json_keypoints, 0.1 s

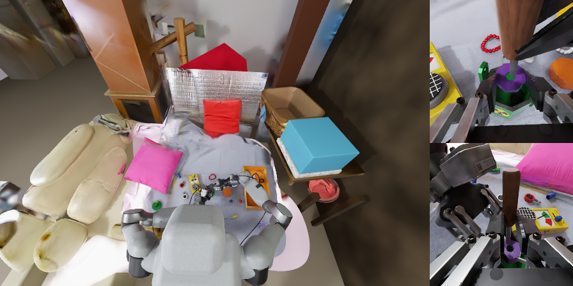R 485 9 152, -8 88 -47, 97 17 16, 17. L 499 2 78, 78 -29 -55, -27 -96 12, 36. Camera -60 -49 1330, 65 2 -76, 5 -100 2
{"right": {"points": [494.2, -96.6, 207.7, 466.8, 6.0, 148.8, 502.6, 12.3, 154.7]}, "left": {"points": [405.5, 36.7, 144.6, 491.8, -24.7, 81.8, 506.8, 28.4, 75.0]}}

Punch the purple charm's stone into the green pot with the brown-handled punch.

{"right": {"points": [495.9, -106.5, 228.3, 477.5, -2.4, 170.7, 497.0, 1.0, 174.0]}, "left": {"points": [398.7, 50.4, 156.3, 489.1, 5.5, 90.5, 494.6, 24.6, 88.1]}}
